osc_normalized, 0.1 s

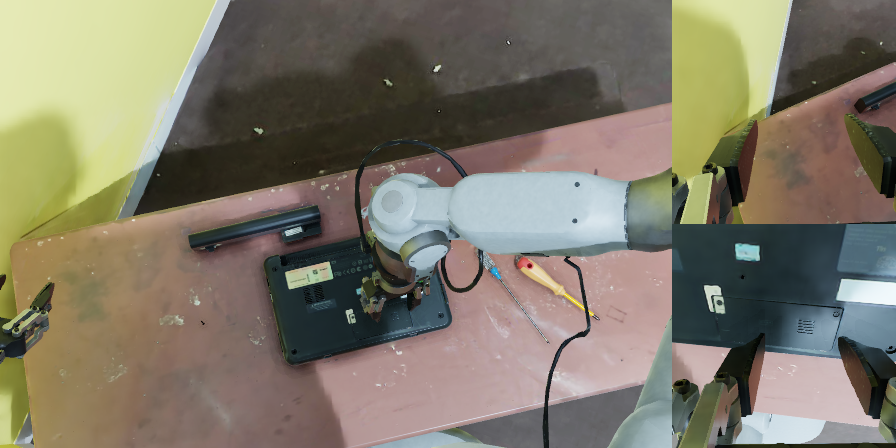R 264 -119 55, -29 2 -96, 13 -99 -6, 51. L 356 340 270, 66 -24 -71, -34 -94 0, 56. Camera 130 -7 1238, 23 -4 -97, -18 -98 0

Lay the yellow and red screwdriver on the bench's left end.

[0.026, -0.151, 0.020, 0.096, -0.017, 0.092, 0.32, 0.000, 0.000, 0.000, 0.000, 0.000, 0.000, -0.12]
